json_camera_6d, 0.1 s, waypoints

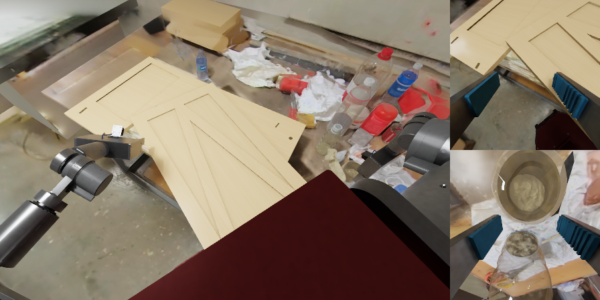R 518 91 793, 5 54 84, 86 -44 24, 73. L -321 -33 717, -1 -18 98, 99 11 4, 74. Base. Head -31 57. Camera 794, 1 -54 -84
{"right": {"position": [0.518, 0.091, 0.793], "rotation": [-0.501, -0.714, 0.489, 0.864, -0.444, 0.237], "gripper": 0.073}, "left": {"position": [-0.321, -0.033, 0.717], "rotation": [0.118, -0.976, -0.181, 0.993, 0.113, 0.036], "gripper": 0.074}, "base": [0.000, 0.000, 0.000], "head": [-0.549, 0.999]}

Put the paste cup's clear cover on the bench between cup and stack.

{"right": {"position": [0.519, 0.095, 0.794], "rotation": [-0.500, -0.714, 0.491, 0.865, -0.443, 0.237], "gripper": 0.074}, "left": {"position": [-0.321, -0.033, 0.717], "rotation": [0.121, -0.977, -0.177, 0.993, 0.116, 0.035], "gripper": 0.074}, "base": [0.000, 0.000, 0.000], "head": [-0.548, 1.000]}
